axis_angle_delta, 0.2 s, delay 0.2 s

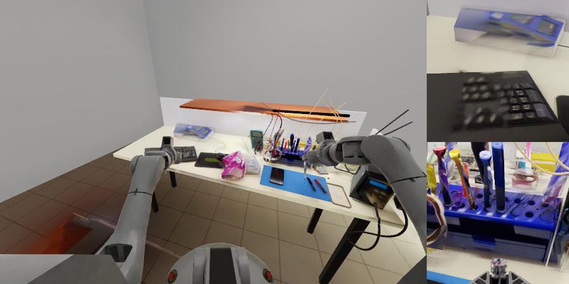R 425 -446 142, 78 -13 -61, -16 -99 1, 10. L 508 233 129, 89 2 -45, 1 -100 -1, 119. Base. Camera -243 26 587, 89 0 -46, -1 -100 -1

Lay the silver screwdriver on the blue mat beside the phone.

right position: 0.3 0.6 -4.8; rotation: 0.21 0.98 -0.01 7.3; gripper: 0.5
base: 0.0 0.0 0.0
